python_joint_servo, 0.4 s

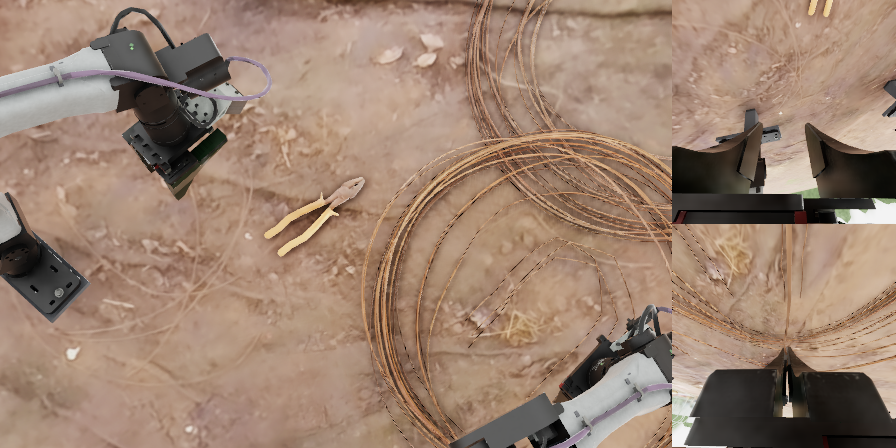R joints -21 132 101 -63 -9 -17, 366 -435 325, -1 16 -99, -9 -98 -16, 0. L joints -20 91 72 -69 10 -14, 224 188 442, -3 -17 -99, -11 -98 17, 60. Camera 68 -258 1570, 22 19 -96, 65 -76 0
right.servo_j([-0.373, 2.304, 1.763, -1.102, -0.152, -0.288])
right.gripper.move(0.000)
left.servo_j([-0.354, 1.596, 1.255, -1.196, 0.169, -0.241])
left.gripper.move(0.060)

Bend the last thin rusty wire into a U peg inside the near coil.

right.servo_j([-0.427, 2.548, 1.841, -0.940, -0.163, -0.380])
